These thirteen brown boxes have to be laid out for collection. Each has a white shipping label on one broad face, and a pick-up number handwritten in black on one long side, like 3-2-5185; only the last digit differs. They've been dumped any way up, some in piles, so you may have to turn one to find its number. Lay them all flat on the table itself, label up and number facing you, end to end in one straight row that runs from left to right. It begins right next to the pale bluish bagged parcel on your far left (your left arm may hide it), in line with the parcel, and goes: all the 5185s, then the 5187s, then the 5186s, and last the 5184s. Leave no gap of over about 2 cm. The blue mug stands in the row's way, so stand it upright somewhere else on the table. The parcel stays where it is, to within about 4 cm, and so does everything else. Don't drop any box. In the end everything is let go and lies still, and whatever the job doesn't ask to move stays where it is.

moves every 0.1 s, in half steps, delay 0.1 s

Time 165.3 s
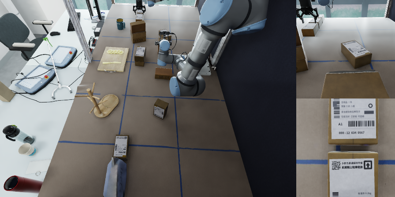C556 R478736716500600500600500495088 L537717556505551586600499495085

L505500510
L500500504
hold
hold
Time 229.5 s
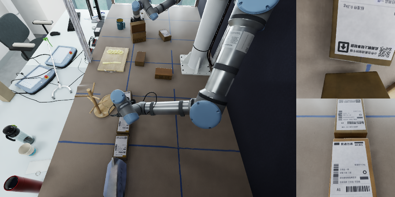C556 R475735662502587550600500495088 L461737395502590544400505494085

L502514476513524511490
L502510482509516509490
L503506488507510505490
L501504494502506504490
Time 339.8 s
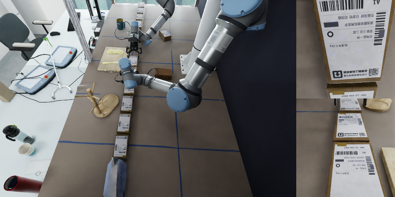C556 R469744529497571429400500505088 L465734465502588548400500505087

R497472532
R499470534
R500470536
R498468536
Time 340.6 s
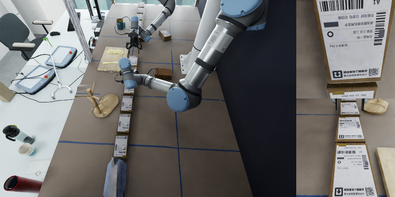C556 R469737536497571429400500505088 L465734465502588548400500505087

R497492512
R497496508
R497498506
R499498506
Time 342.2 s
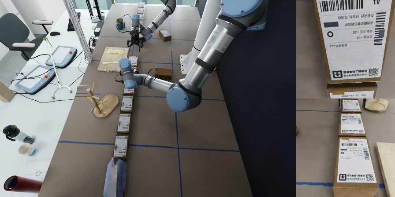C556 R473738546495572431400495503088 L465734465502588548400500505087

R608498696519480532500
R626482710522478534500
R640462715522476534500
R611464664517480526500
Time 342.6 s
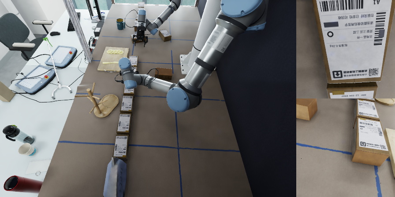C556 R486737570490577436402482493088 L465734465502588548400500505087

R616448657517480526500
R615436647519480526500
R621424643519480526500
R616418631519480524500
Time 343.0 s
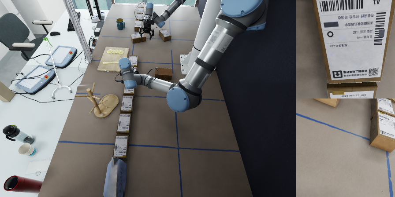C556 R500731590487580441405472483088 L465734465502588548400500505087

R604422610516482520500
R578438581514486515500
R551458551509490509500
R529474529505494506500
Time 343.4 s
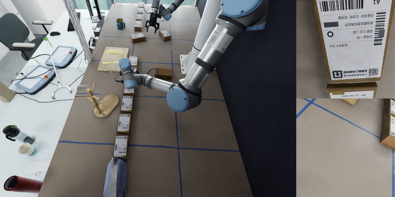C556 R512722602484582446409466475088 L465734465502588548400500505087

R515486513
R507494505
R502498502
hold
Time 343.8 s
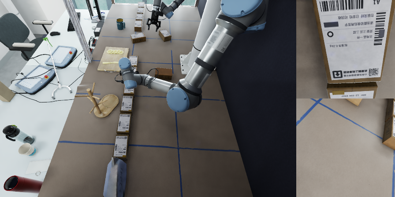C556 R513721604484583446410465473088 L465734465502588548400500505087

hold
R513504505504498502500
R545518524513492505500
R592534551527482511500
R639542585542468516500
R677538617557454522500
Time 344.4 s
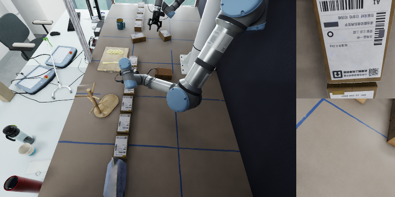C556 R520723608484586451413464467088 L465734465502588548400500505087

R693520643567440525500
R693494656573430527500
R670470654575426525500
R638454637566428519500
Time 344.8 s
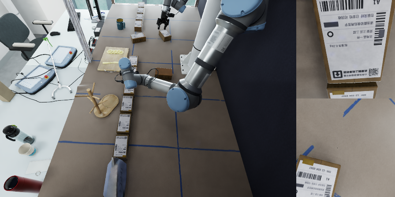C556 R543726625483595472428469438088 L465734465502588548400500505087

R597452605554442515500
R561464568535460509500
R534476539520476504500
R516488520510488501500
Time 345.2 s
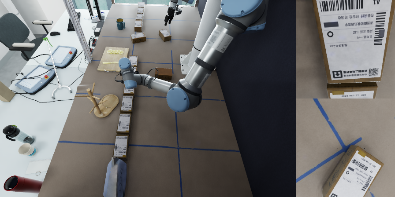C556 R554720637482598489446480418088 L465734465502588548400500505087

R509494509506494501500
R505498506
hold
hold
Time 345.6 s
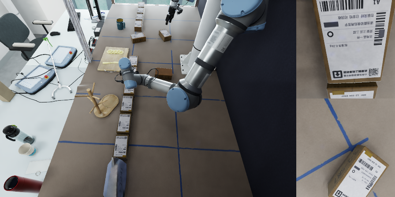C556 R555720638482598490449482416088 L465734465502588548400500505087

hold
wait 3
R498510496500508496500
R493530491499528488500
R486554481502554480500
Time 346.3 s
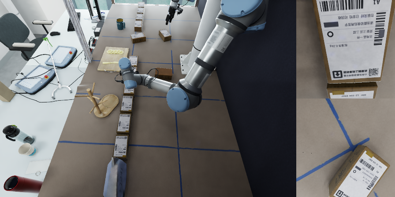C556 R556720638482598491447483417088 L465734465502588548400500505087

R477574470503580472500
R468580459505598467500
R463572453507602467500
R466554457505588473500
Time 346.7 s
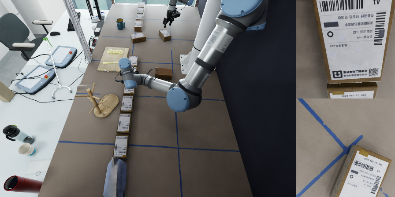C556 R553729634492600497421492439088 L465734465502588548400500505087

R475534466504562481500
R484520478503538490500
R491510487501520494500
R495506494502510496500
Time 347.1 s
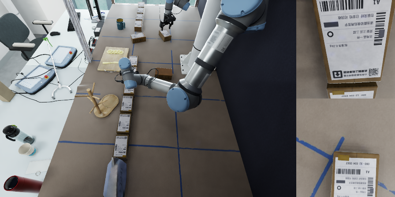C556 R550733631499600500408499460088 L465734465502588548400500505087

R496502498
hold
hold
hold
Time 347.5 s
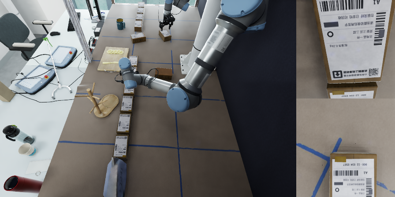C556 R550733630500600500407500462088 L465734465502588548400500505087

hold
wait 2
R500508500505500487500
R498518500510500475500
R496526500514502462500
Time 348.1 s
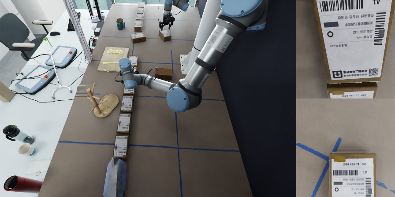C556 R550734630502600501407502463088 L465734465502588548400500505087

R496530500517504454500
R496534498515504464500
R498538498510502475500
R498536498505502485500
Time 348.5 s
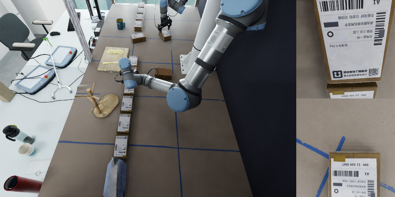C556 R549738631518598507409519464088 L465734465502588548400500505087

R506528501503500492500
R515520505
R515516505499500506500
R514516503495500515500
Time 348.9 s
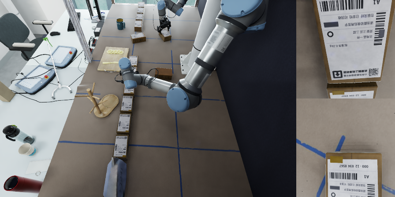C556 R550741631522597509410524465088 L465734465502588548400500505087

R508520503490500525500
R504524502487500533500
R500526498485500536500
R496528496485500536500
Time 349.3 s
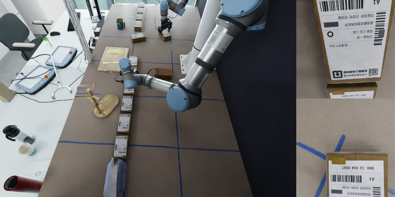C556 R551744631512599505408513464088 L465734465502588548400500505087

R496522496489500527500
R498520498492502517500
R500518500495502511500
R500514500
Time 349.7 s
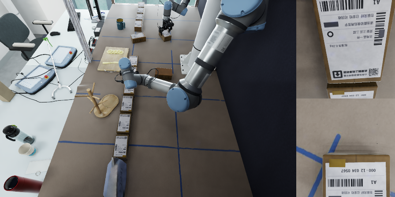C556 R550747631501600500407501464088 L465734465502588548400500505087

R502510502
R502504502500500500460
R502500502500500500460
R502498502500500500460
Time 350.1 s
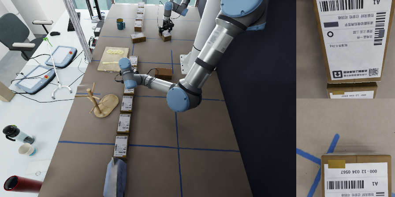C556 R550748631500600500407500464088 L465734465502588548400500505087

R502494502
R502482502500500500460
R502470500500500500460
R500460500500500500460
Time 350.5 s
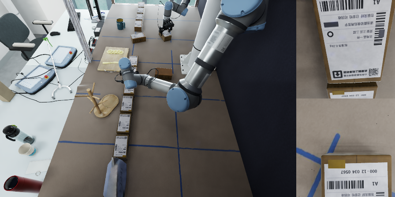C556 R550747631500600500407500464085 L465734465502588548400500505087

R500454500
R500460500
R500470500
R500482500
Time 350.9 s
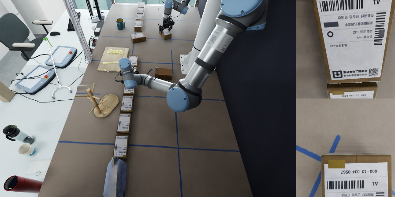C556 R550742631500600500407500464085 L465734465502588548400500505087

R502490500
R502494500
hold
hold
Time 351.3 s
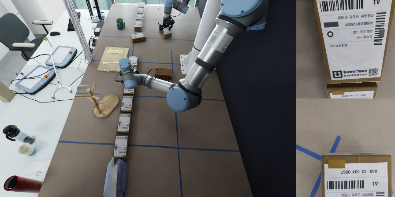C556 R550740631500600500407500464085 L465734465502588548400500505087

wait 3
R491502491
R464502465500506500490
R427498429502512500490
R380488387502520500490
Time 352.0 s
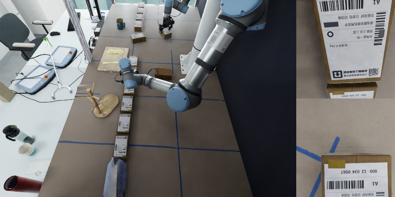C556 R548740628500600500406500465085 L465734465502588548400500505087

R340466351502526500490
R312436326500530500490
R347440359500524500490
R341416355500524500490
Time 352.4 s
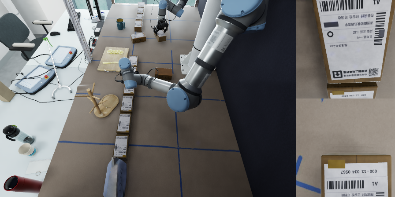C556 R532738613500600501404500474085 L465734465502588548400500505087

R347398363500524500490
R354390370500524500490
R381400393500520500490
R418426428500514500490
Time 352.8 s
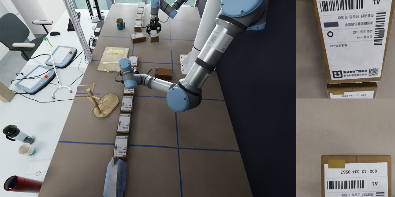C556 R512725595500600501401500485085 L465734465502588548400500505087

R451452457500508500490
R474474479
R487488489
R491494495
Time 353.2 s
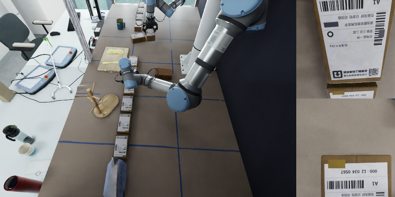C556 R506720590500600501401500488085 L465734465502588548400500505087

R494498499
R496498498
hold
hold
